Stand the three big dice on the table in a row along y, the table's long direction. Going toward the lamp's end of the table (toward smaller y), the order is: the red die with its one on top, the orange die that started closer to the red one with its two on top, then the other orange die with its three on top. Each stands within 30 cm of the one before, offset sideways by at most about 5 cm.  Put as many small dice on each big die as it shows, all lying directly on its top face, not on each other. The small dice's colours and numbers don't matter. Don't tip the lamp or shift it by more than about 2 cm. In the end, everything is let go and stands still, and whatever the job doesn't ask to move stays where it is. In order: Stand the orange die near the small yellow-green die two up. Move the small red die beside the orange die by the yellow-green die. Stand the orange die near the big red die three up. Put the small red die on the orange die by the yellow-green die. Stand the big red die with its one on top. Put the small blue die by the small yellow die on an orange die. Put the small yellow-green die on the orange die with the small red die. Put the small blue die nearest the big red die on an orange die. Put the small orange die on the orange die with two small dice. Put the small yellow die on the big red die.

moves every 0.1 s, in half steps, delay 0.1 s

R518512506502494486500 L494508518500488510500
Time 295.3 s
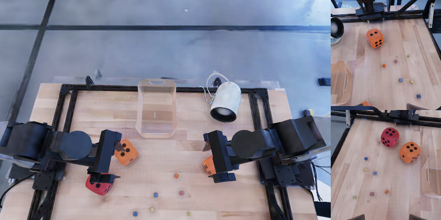C566 R532659277429570489485499599074 L469658276575566494491500400074

R536524512504488473500 L488514536499478518500
R558556518510480451484 L478540556499460534488
R576596521515472429484 L468578572497444551488
R586634521521468411477 L458614572493434565483
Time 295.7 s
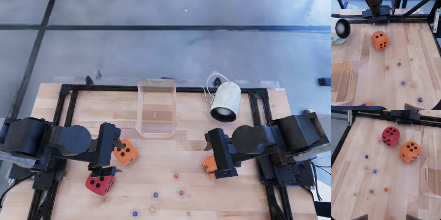C566 R534658279433574488481499598057 L470656280574567499500499400062

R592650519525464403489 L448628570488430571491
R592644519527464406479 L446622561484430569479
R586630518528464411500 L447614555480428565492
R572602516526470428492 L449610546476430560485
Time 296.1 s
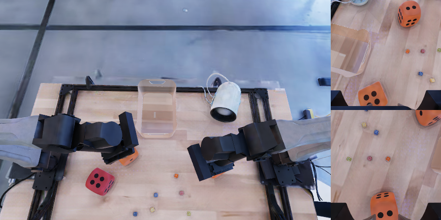C566 R542679282470595491467498594029 L467671290550586514531497405035

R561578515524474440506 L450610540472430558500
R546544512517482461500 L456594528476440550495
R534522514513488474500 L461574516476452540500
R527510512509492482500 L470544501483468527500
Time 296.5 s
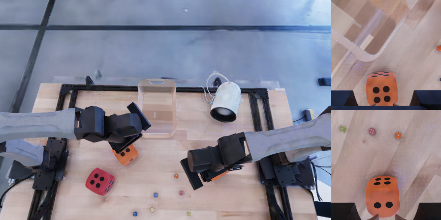C566 R547689282493600496457500590027 L463686297524596516560499420028

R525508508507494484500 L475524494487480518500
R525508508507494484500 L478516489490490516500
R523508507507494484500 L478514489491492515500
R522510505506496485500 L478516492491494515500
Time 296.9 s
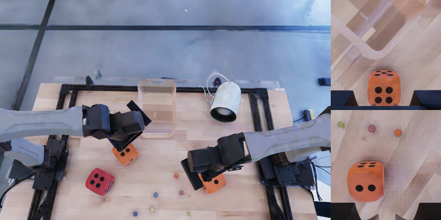C566 R548689283495600498456500590027 L463688298519597515566499425028

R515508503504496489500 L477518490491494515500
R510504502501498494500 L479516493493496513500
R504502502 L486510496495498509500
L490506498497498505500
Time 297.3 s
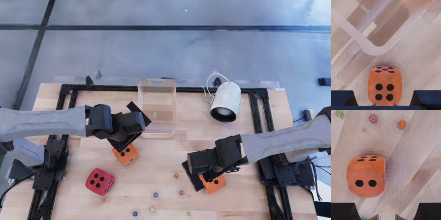C566 R550690284501600500454500589027 L461690297514598513568500427028

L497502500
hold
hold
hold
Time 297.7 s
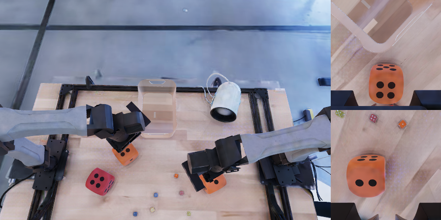C566 R550690284501600500453500588027 L460690297512599511569500427028

R491502466
R481504435
R474506413
R471504410
R481500444498510501500
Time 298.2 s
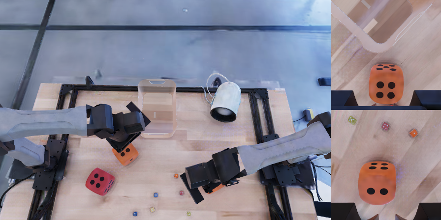C566 R548691275502600500450501586027 L460690297512599511569500427028

R489498473498512501500
R495498491498512501500
R498498494498508501500
R496498495498506501500
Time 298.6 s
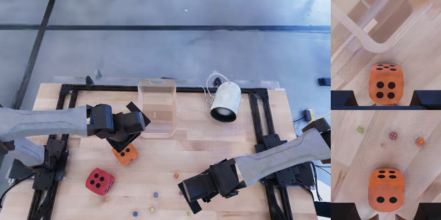C566 R547692270501600500451500587027 L460690297512599511569500427028

R496498495498506501500
R497498497
R497498497
R497498497
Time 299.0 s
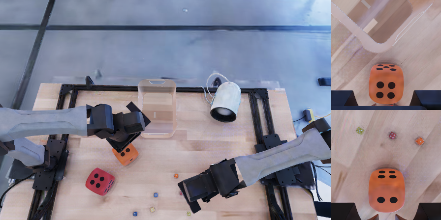C566 R547692270501600500453500588027 L460690297512599511569500427028

R497498497
hold
hold
hold
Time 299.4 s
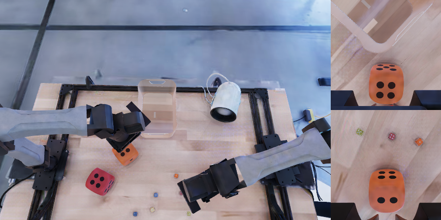C566 R547691269500600500454500589027 L460690297512599511569500427028

hold
R484528493
R466556483
R462576482
R461582483
R470556485498498510500
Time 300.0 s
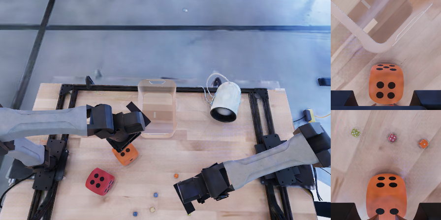C566 R544699269505600501454501589027 L460690297512599511569500427028

R482538491498498510500
R492526506499498506500
R499522521
R502520547
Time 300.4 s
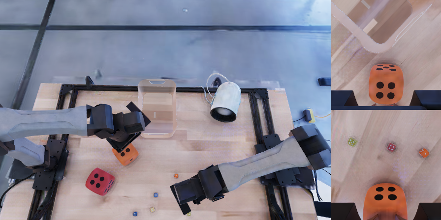C566 R542703268502600500454500589027 L460690297512599511569500427028

R505518567
R505514555
R505514535504494502500
R488516507507492502500
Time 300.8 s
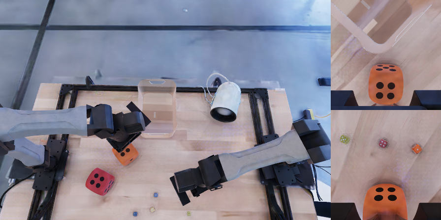C566 R542703273501600497456503590027 L460690297512599511569500427028

R469514494507492502500
R452516488507494502500
R443516479507494502500
R446524477506494501500
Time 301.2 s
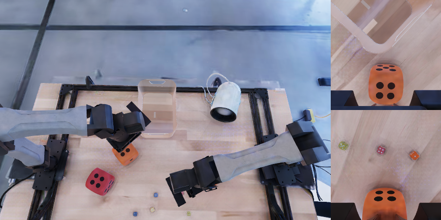C566 R537703271501600497455503589027 L460690297512599511569500427028

R454530481506496498500
R462536482507496497500
R466538483506498495500
R471538483506498495500
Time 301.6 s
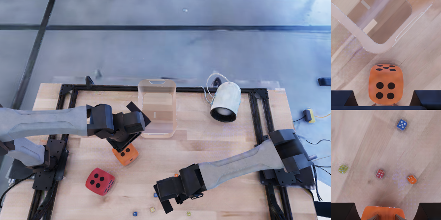C566 R527707267499600497454502589027 L460690297512599511569500427028

R468536479506498495500
R469520481505498496500
R472506481505498496500
R479470483505500496500
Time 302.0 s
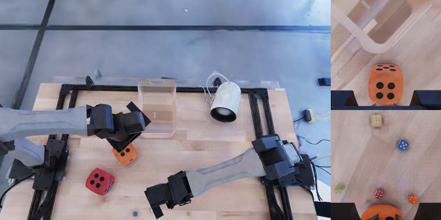C566 R519712263499600497453502588027 L460690297512599511569500427028

R483438485506500495500
R503474482503506497507
R528524480502514499507
R544574488500522500513
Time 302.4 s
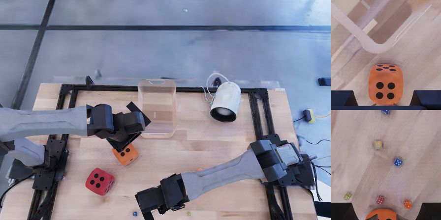C566 R514706260496600497455501589032 L460690297512599511569500427028

R527580489496526511508
R487548484494522525506
R457518481491514533500
R448496480492508535500
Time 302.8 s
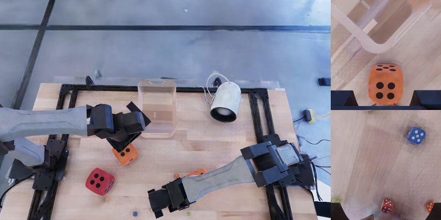C566 R524722261505600500465502594043 L460690297512599511569500427028

R453496484493504529500
R463496486495502522500
R464496488496500521500
R464496488496500521500
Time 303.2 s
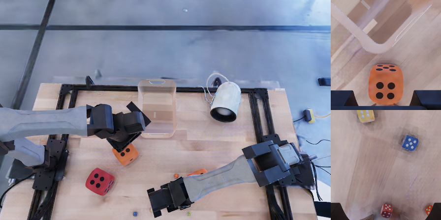C566 R523722260501600499468501595043 L460690297512599511569500427028

R464494488495498522500
R464494488495498522500
R466494486496498521500
R466496486495498519500
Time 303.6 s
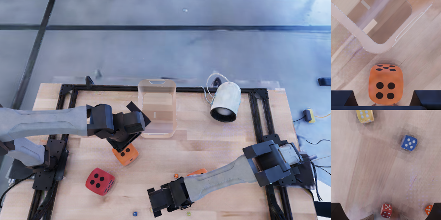C566 R523722260500600499468501595043 L460690297512599511569500427028

R467496488497498518500
R471496490495498517500
R471496490496498514500
R481496492498498510500
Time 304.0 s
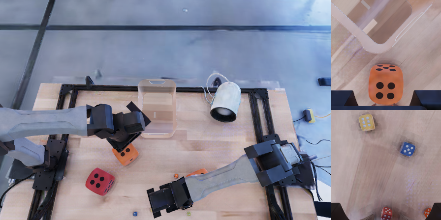C566 R520722259494600498468501595043 L460690297512599511569500427028

R492496496
hold
R504498502
R511498504
